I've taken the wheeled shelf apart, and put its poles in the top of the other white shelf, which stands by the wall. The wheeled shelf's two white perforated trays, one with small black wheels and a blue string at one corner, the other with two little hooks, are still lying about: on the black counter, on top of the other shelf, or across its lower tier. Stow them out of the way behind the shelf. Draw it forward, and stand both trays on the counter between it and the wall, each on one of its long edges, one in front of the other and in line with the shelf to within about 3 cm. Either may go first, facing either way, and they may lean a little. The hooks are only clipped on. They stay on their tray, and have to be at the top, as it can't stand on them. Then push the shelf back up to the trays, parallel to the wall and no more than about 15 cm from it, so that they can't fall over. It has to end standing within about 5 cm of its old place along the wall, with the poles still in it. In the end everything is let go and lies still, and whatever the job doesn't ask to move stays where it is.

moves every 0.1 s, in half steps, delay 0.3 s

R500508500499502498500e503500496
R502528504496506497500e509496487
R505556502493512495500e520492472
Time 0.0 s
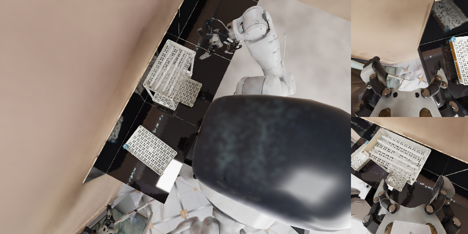C580 R526678367417556496495499600121e624682320 L411708171439559553565500576120e522697156

R512586501488516490500e527486460
R521606496487518487500e531480451
R533622490488520486500e536474442
R545630482490522485500e538466434
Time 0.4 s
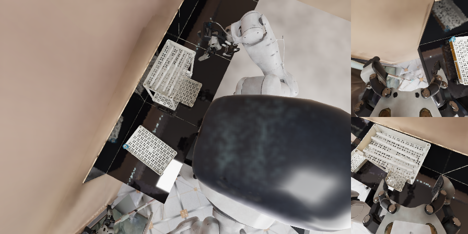C580 R527685369419558500501501600121e627681316 L411708171439559553565500576120e522697156

R556630469493520481500e536458430
R562624460495516482500e535454431
R565610451499514485500e528450432
R567596446500512487500e526448436
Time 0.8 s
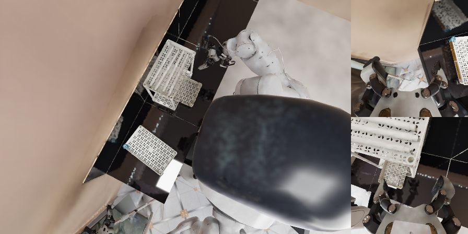C580 R534709367425566509517506598121e633676304 L411708171439559553565500576120e522697156

R560576445501508488500e519452444
R551558450499504489500e513458455
R537540459501502493500e508468467
R523522475e505478479
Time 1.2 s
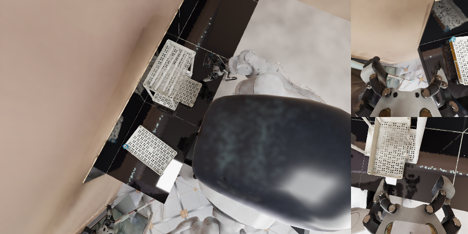C580 R546730359433573517527502596121e639666292 L411708171439559553565500576120e522697156

R512508487e502490490
R503502496
hold
hold
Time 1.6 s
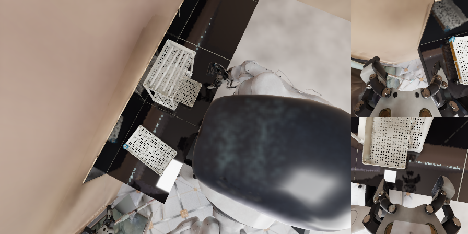C580 R552737352437575518528500596121e640661285 L411708171439559553565500576120e522697156

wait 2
R489502501501502502460
R477504503502504504460
R468504503501504506460
R468504503501504506460
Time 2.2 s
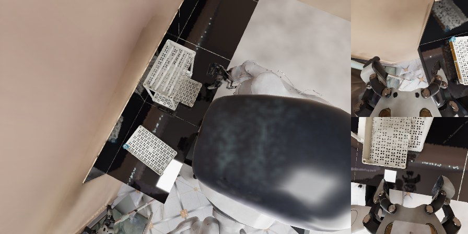C580 R552738352437575519528500596114e640661285 L411708171439559553565500576120e522697156

R470506504503504505463
R472506503503504505478
R470506502501506506493
R477504503500504504500
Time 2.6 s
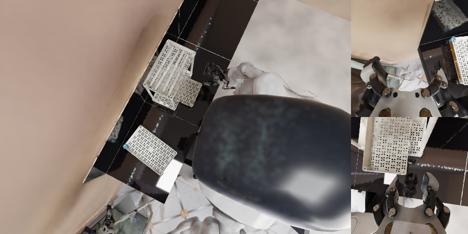C580 R547738353435573522531500595054e639665285 L411708171439559553565500576120e522697156

R477504503500504504500
R478506505502504504500
R476504501502504504500
R479504502502504504500
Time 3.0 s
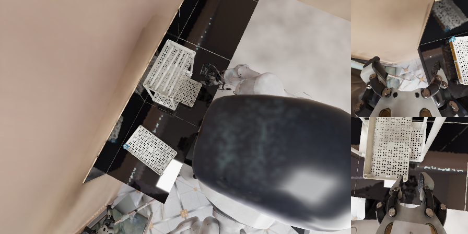C580 R541739353433570524534500594040e637669285 L411708171439559553565500576120e522697156

R479504502500502504500
R481504503500502504500
R483504502502502504500
R485502501502502504500
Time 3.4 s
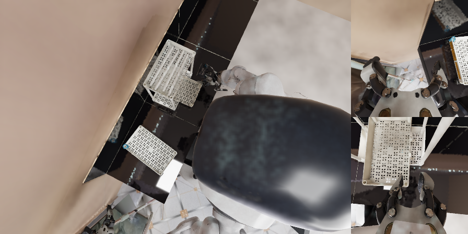C580 R537740354432568527536500593040e635673285 L411708171439559553565500576120e522697156

R487502502
R488504504501504502500
R489504501
R493502499
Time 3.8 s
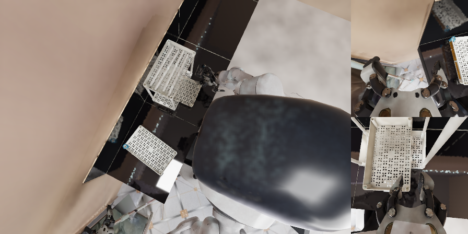C580 R534740354430566528538500593040e633675285 L411708171439559553565500576120e522697156

R494502501499500503500
R492502502
R491502500501502502500
R491502500
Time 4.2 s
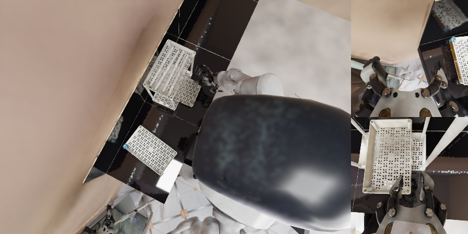C580 R532741354430565530539500592040e632677285 L411708171439559553565500576120e522697156

R491502500
R490502503501502502500
R492504502
R492502502
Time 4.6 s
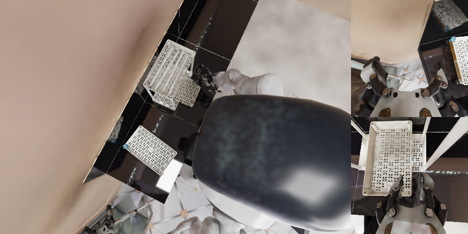C580 R530741354430564531540500592040e631678285 L411708171439559553565500576120e522697156

R492502502499502503500
R492504502
R496502500
hold
